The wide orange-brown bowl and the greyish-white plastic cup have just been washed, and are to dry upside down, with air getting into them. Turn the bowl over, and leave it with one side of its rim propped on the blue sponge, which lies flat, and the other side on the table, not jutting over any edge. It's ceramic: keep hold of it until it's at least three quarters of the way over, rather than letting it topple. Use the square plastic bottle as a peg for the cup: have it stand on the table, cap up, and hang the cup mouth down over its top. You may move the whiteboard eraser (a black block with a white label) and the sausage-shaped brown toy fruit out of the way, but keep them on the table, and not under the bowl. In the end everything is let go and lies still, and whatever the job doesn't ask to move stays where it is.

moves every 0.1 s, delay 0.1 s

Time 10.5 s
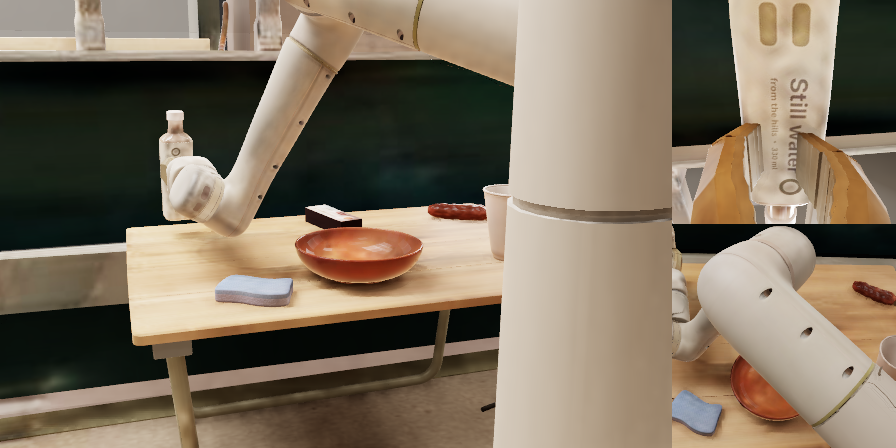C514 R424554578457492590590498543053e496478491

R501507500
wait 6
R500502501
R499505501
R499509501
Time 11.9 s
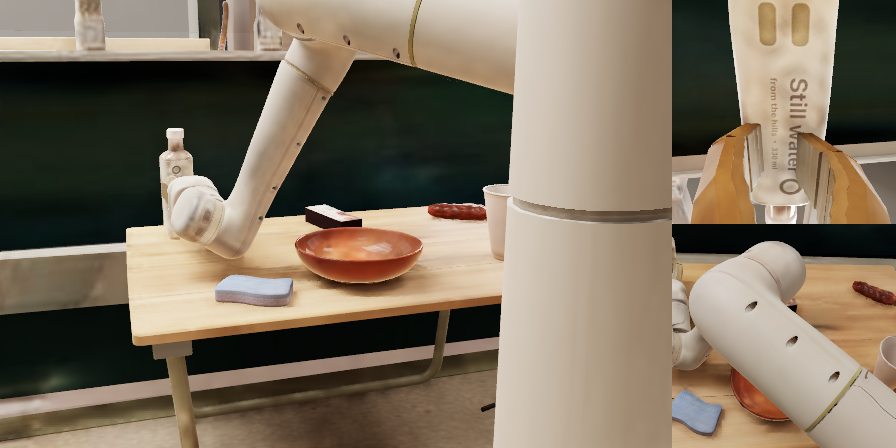C514 R424562579457491590590497543053e494486491

R500504501
R500502500
hold
hold
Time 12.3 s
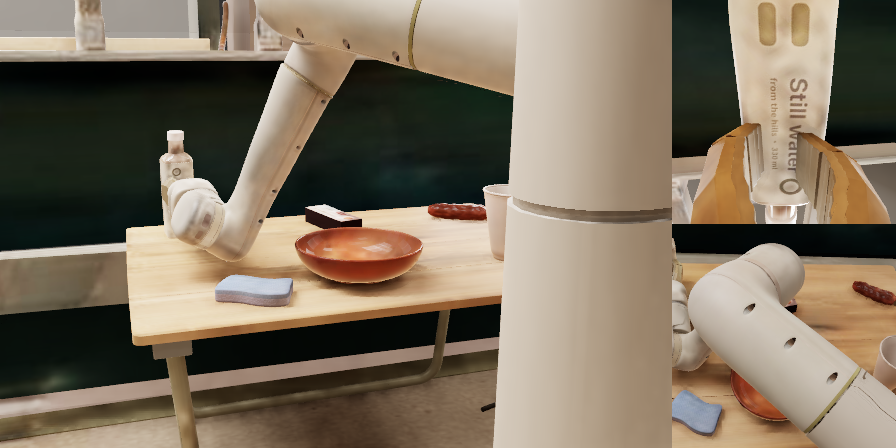C514 R424562579457490590590497543053e493486491

hold
R500501499500499500540
R500501499500499500540
R505497491500500500540
R509492483500500500531
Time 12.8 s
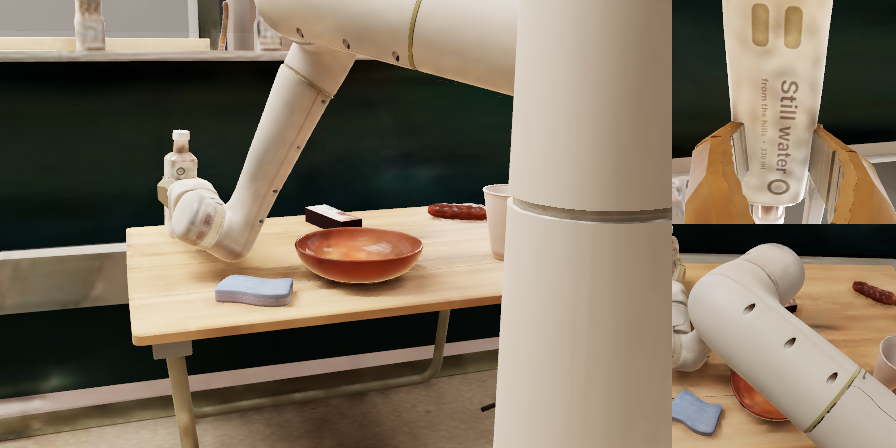C514 R424562578456490589590497544086e494485491

R515483470499500500516
R520477462498500499507
R527481457492500492500
R533488456488500486500
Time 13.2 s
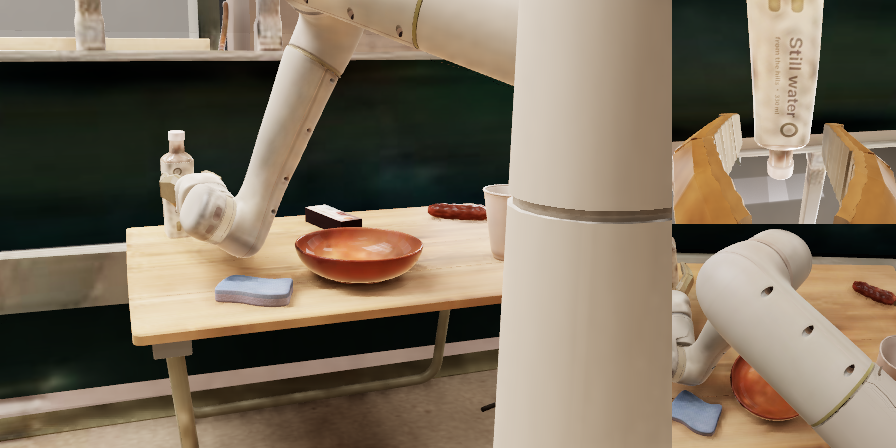C514 R433558562456498590590493544109e499471489

R537491457484500482500
R539495456482499479500
R538495457482499479500
R538496457482499479500
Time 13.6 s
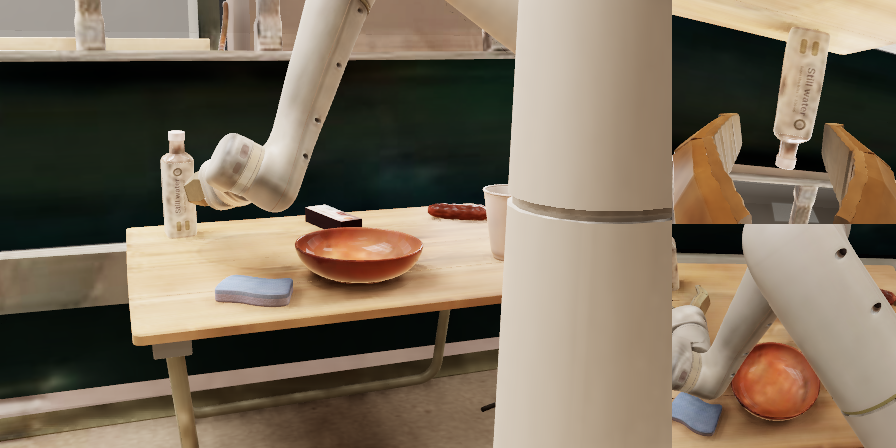C514 R450560545462534586585477547109e511448485

R537498456481499478500
R538499456482500478500
R536500454482499479500
R534503452481499479500
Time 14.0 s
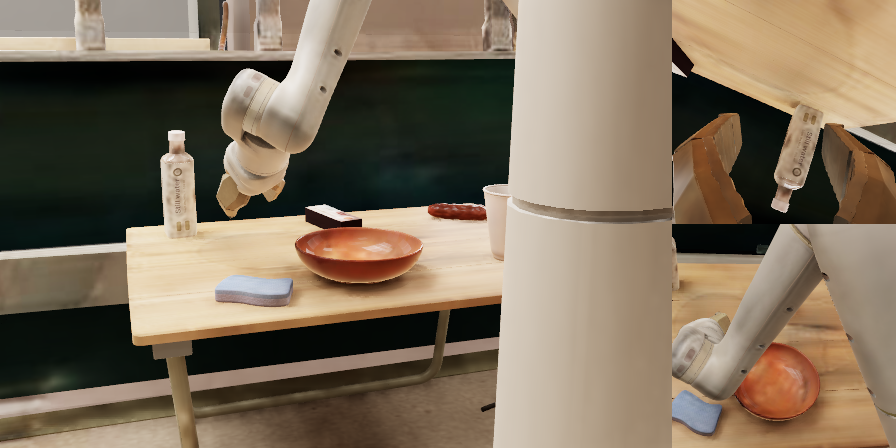C514 R468563526480567571574463556109e522431477

R535503453482499479500
R535505452482499479500
R536507451482499479500
R536508451481499479500
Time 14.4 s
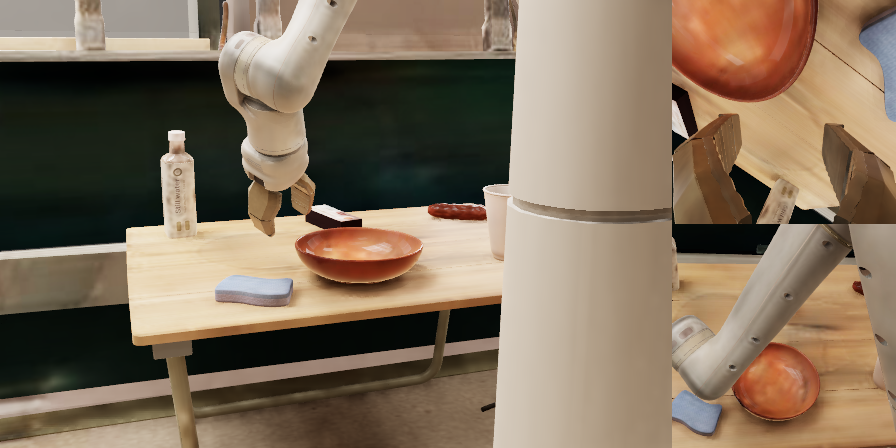C514 R485567507506586550561457567109e527424472

R529507461485499483500
R521505471489500487500
R510503484494500493500
R501502495
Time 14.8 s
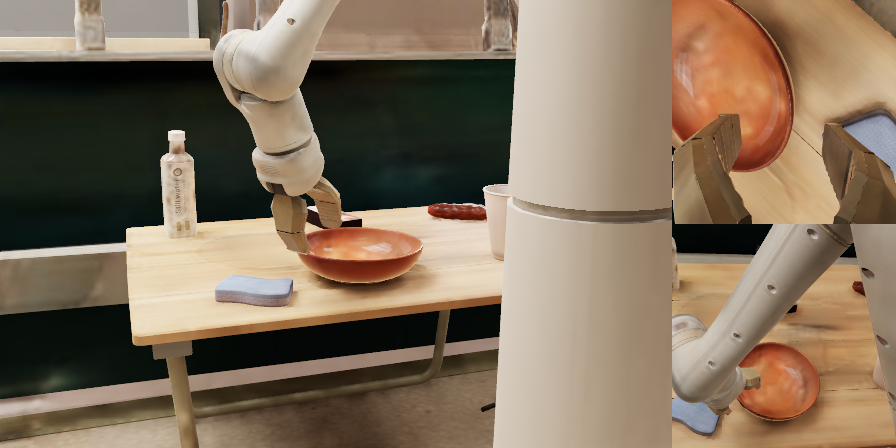C514 R495569495523591536552458574109e526423471

hold
hold
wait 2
R501507503500500500460
R504515506500500500460
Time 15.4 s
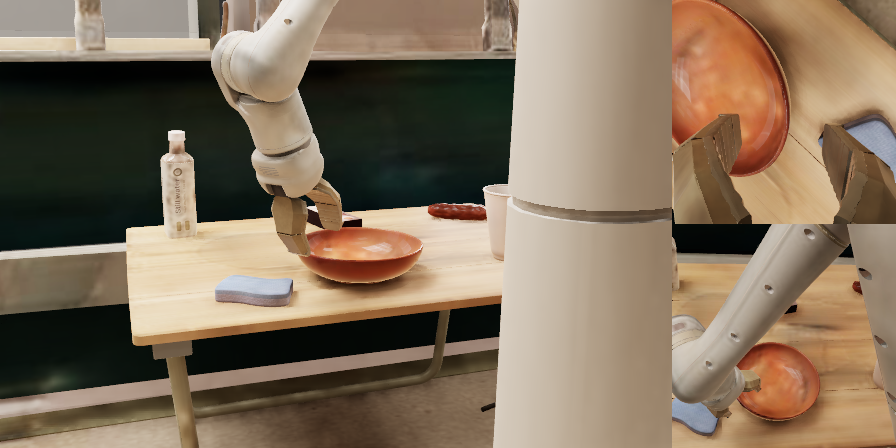C514 R495570494523591535551458575096e525424472

R508523509500500500460
R510528512500500499471
R511525510500501499484
R509520508500501499495
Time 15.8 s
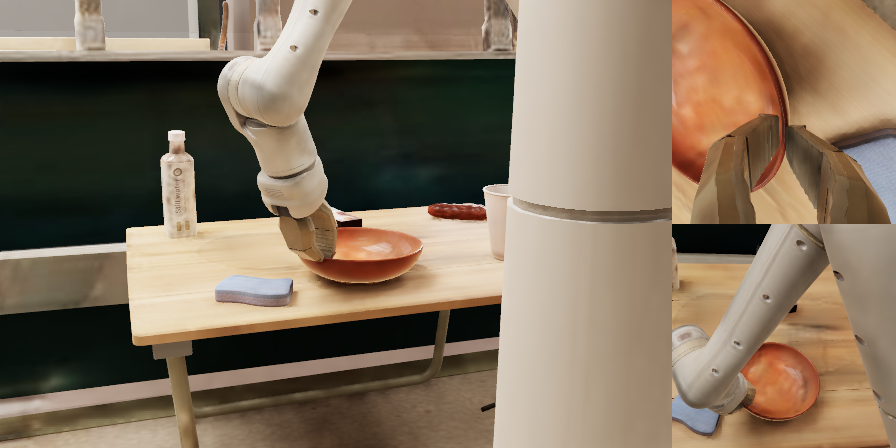C514 R497579498523591535551458575049e521429474

R506512506
R504508504
R502504503
R502502502
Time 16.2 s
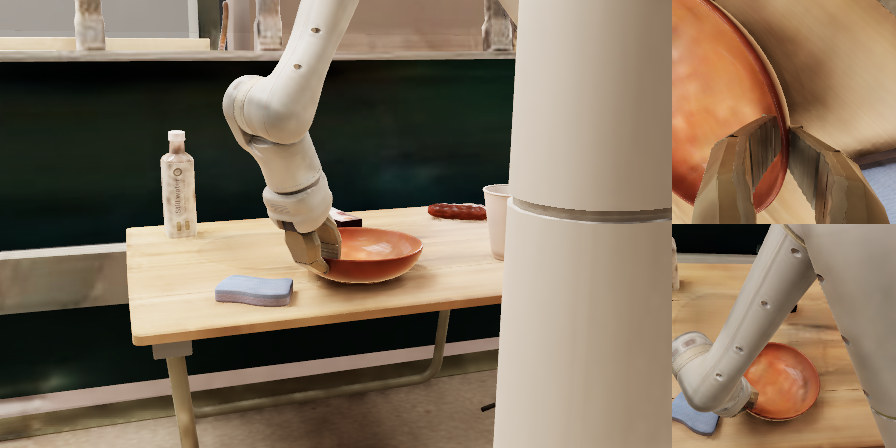C514 R498583499524590535550457575049e518432476

R501500502
R501500502
R501500502
R502500501
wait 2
